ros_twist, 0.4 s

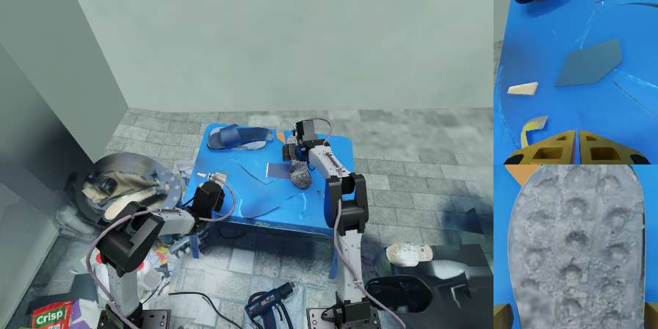R 589 -231 49, 56 5 -83, 6 -100 -2, 75. L 438 98 40, 84 -5 -54, -25 -92 -29, 1. Camera -109 -41 974, 57 1 -82, -1 -100 -2

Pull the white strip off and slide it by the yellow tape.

right_twist: {linear: {x: 0.001, y: 0.001, z: 0.005}, angular: {x: 0.00, y: -0.01, z: 0.00}}
right_gripper: {position: 0.058}
left_twist: {linear: {x: 0.000, y: -0.001, z: 0.001}, angular: {x: 0.00, y: 0.00, z: 0.00}}
left_gripper: {position: 0.000}
